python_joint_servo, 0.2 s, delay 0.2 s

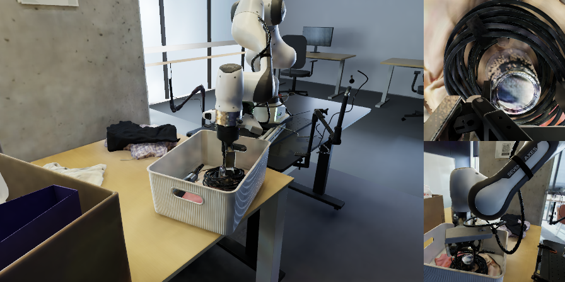R joints 18 38 7 -100 -8 138 69, 608 280 89, 1 1 -100, 65 76 1, 67. Camera 1241 858 565, -64 -66 -40, -72 70 0
arm.servo_j([0.320, 0.657, 0.122, -1.746, -0.135, 2.412, 1.204])
arm.gripper.move(0.067)

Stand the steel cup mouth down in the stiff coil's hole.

arm.servo_j([0.307, 0.473, 0.142, -1.744, -0.101, 2.214, 1.174])
arm.gripper.move(0.082)
